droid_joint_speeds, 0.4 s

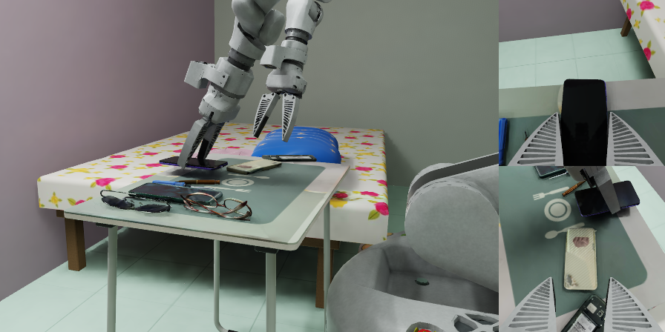R joints 60 -40 -142 -97 78 -25 21, 532 -124 80, 13 35 -93, 94 -35 0, 82. L joints -16 24 85 -73 -117 30 55, 662 45 38, 47 -4 -88, -7 -100 1, 73. Camera 187 941 235, 35 -92 -21, -93 -36 1

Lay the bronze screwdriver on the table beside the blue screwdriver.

[0.00, 0.00, 0.00, 0.00, 0.00, 0.00, 0.00, 0.31, -0.07, -0.03, 0.19, 0.06, -0.06, -0.10, -0.10, 0.59]
